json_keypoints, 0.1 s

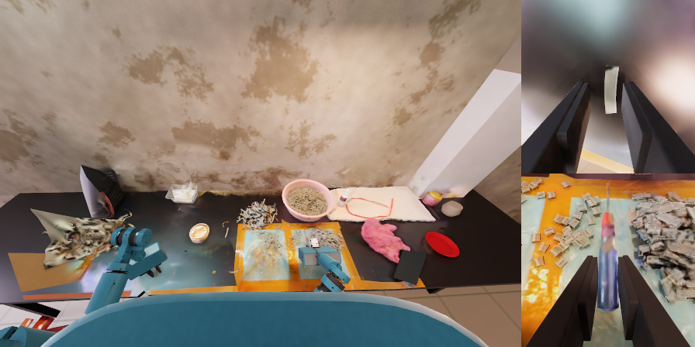R 450 -226 60, 64 2 -76, 5 -100 1, 14. L 366 466 18, 0 0 -100, 59 -80 0, 23. Base. Camera 58 2 857, 76 0 -65, 0 -100 0
{"right": {"points": [372.3, -228.9, 152.2, 448.9, -208.7, 60.4, 450.4, -243.1, 60.6]}, "left": {"points": [365.9, 466.4, 138.0, 378.6, 449.1, 18.0, 353.3, 483.3, 18.0]}, "base": [0.0, 0.0, 0.000]}

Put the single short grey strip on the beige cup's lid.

{"right": {"points": [372.3, -228.8, 152.0, 449.2, -215.9, 60.3, 450.1, -235.9, 60.4]}, "left": {"points": [366.5, 465.9, 136.9, 379.3, 448.8, 16.9, 354.1, 482.9, 16.9]}, "base": [-0.2, 0.1, 0.000]}
